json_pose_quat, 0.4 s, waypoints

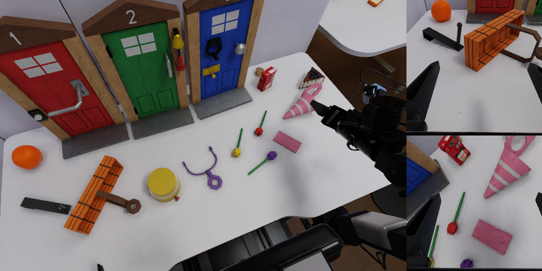R 294 -373 169, 85 -19 -49, -42 -81 -42, 94. L 125 337 107, 100 4 -7, 4 -100 -2, 94. Camera 66 70 677, 46 -16 -88, -34 -94 0
{"right": {"position": [0.294, -0.373, 0.169], "rotation": [0.070, -0.808, 0.304, -0.499], "gripper": 0.094}, "left": {"position": [0.125, 0.337, 0.107], "rotation": [0.021, -0.730, -0.011, -0.683], "gripper": 0.094}}

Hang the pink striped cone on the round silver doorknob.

{"right": {"position": [0.349, -0.411, 0.113], "rotation": [0.091, -0.818, 0.497, -0.276]}}
